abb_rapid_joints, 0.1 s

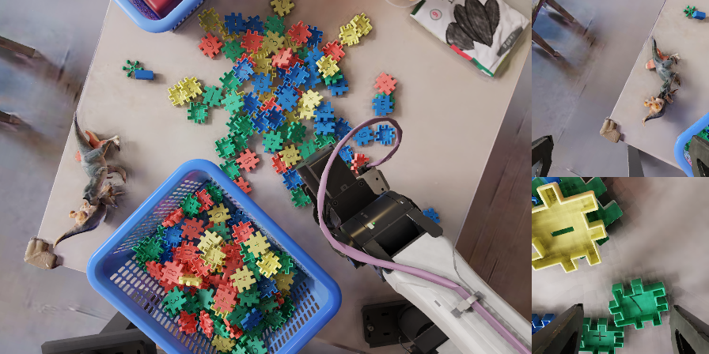R joints 30 104 58 -44 0 96, 260 -161 23, 0 -1 -100, -92 -40 0, 55. L joints 12 73 91 -80 6 12, 270 352 314, 48 1 -88, -1 -100 -1, 90. Camera 350 -29 550, -7 -5 -100, -12 -99 6
T_ROB_R: MoveAbsJ [29.9,104.3,58.5,-44.3,0.3,96.2], vmax, fine, tool0;
T_ROB_R: g_MoveTo 55.0;
T_ROB_L: MoveAbsJ [12.5,73.4,91.1,-79.7,5.7,11.7], vmax, fine, tool0;
T_ROB_L: g_MoveTo 89.6;

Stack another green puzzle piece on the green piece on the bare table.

T_ROB_R: MoveAbsJ [29.7,104.7,57.0,-43.3,-0.5,96.1], vmax, fine, tool0;
T_ROB_R: g_MoveTo 56.3;
